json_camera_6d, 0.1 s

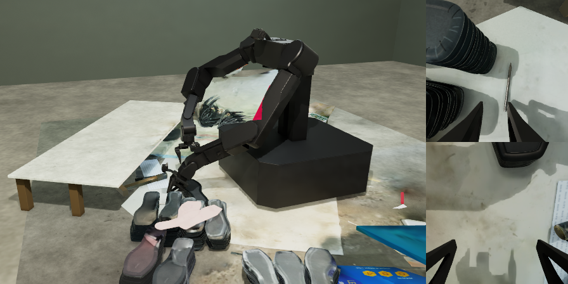R -119 98 2033, 4 98 21, -96 9 -25, 98. L -195 230 1768, -60 79 13, -21 -32 92, 29. Camera 891, 0 -94 -34
{"right": {"position": [-0.119, 0.098, 2.033], "rotation": [0.261, 0.194, -0.946, -0.965, 0.094, -0.247], "gripper": 0.098}, "left": {"position": [-0.195, 0.230, 1.768], "rotation": [-0.773, -0.522, -0.360, -0.214, -0.318, 0.923], "gripper": 0.029}}

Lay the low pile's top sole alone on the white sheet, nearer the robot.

{"right": {"position": [-0.119, 0.098, 2.033], "rotation": [0.259, 0.194, -0.946, -0.965, 0.093, -0.245], "gripper": 0.100}, "left": {"position": [-0.191, 0.189, 1.772], "rotation": [-0.758, -0.553, -0.346, -0.172, -0.343, 0.923], "gripper": 0.047}}
